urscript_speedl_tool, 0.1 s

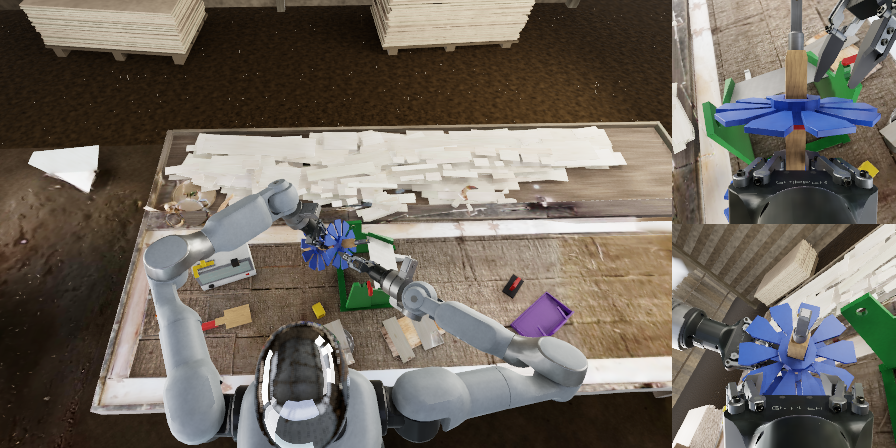R 53 1100 597, -65 37 66, 64 73 23, 70. L -8 1148 657, 47 88 -2, -22 10 -97, 22. Camera 1412, 1 84 55, 100 -2 0

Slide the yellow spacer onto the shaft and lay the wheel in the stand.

speedl(in_tool([-0.110, -0.060, -0.023, -0.02, -0.31, -0.23]), a=5) # right
rq_move(79) # right
speedl(in_tool([0.000, 0.000, 0.000, 0.00, 0.00, 0.00]), a=5) # left
rq_move(255) # left
